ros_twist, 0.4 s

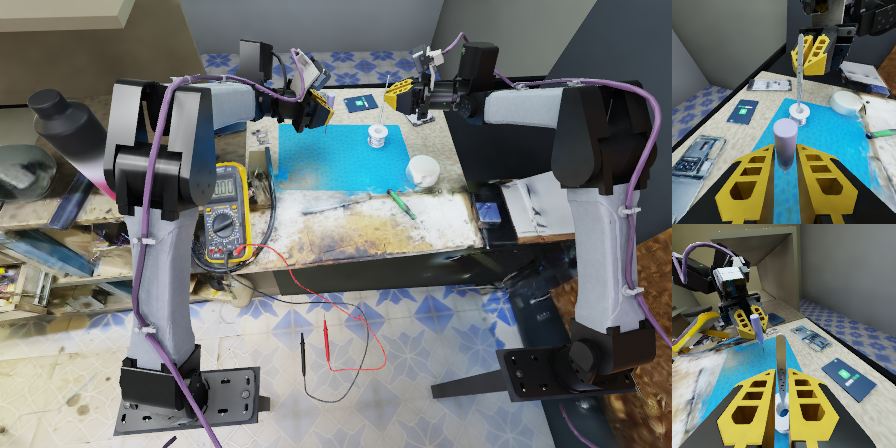R 570 -78 131, 26 95 -16, 95 -28 -13, 8. L 551 64 113, 32 -86 -40, -93 -36 2, 17. Camera -28 101 584, 51 -6 -86, -7 -100 3

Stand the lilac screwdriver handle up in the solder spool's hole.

right_twist: {linear: {x: -0.001, y: 0.000, z: -0.023}, angular: {x: 0.00, y: 0.04, z: 0.00}}
right_gripper: {position: 0.002}
left_twist: {linear: {x: 0.000, y: 0.000, z: 0.000}, angular: {x: 0.00, y: 0.00, z: 0.00}}
left_gripper: {position: 0.011}
